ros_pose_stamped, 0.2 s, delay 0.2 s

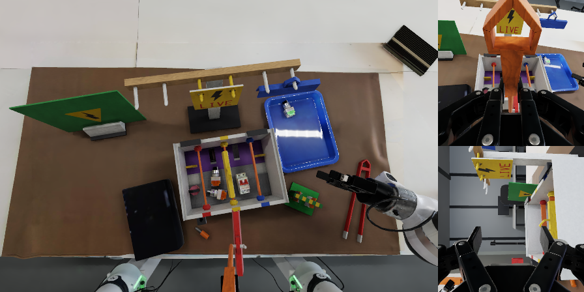R 458 -296 295, 38 92 -6, 0 -7 -100, 75. L 263 -10 479, 81 1 -59, 8 -99 11, 20. Camera 454 18 866, 15 -2 -99, 0 -100 2
right_pose: {position: {x: 0.4580, y: -0.2960, z: 0.2952}, orientation: {x: -0.717, y: 0.132, z: -0.139, w: 0.671}}
right_gripper: {position: 0.0750}
left_pose: {position: {x: 0.2628, y: -0.0100, z: 0.4789}, orientation: {x: 0.889, y: 0.061, z: 0.453, w: 0.028}}
left_gripper: {position: 0.0203}

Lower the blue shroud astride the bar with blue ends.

right_pose: {position: {x: 0.5626, y: -0.2813, z: 0.3369}, orientation: {x: -0.651, y: 0.284, z: -0.283, w: 0.644}}
right_gripper: {position: 0.0756}
left_pose: {position: {x: 0.3339, y: 0.0834, z: 0.4718}, orientation: {x: 0.887, y: 0.069, z: 0.457, w: 0.010}}
left_gripper: {position: 0.0003}
